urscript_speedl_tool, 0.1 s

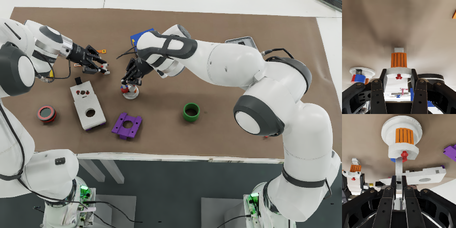R -177 941 618, -69 71 -14, 20 0 -98, 12. L -286 981 719, 70 71 3, -5 0 100, 43. Camera 1031, 2 90 44, 100 -2 0

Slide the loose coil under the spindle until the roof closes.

speedl(in_tool([0.012, 0.008, -0.014, -0.05, 0.00, -0.04]), a=5) # right
rq_move(255) # right
speedl(in_tool([0.000, 0.000, 0.000, 0.00, 0.00, 0.00]), a=5) # left
rq_move(246) # left
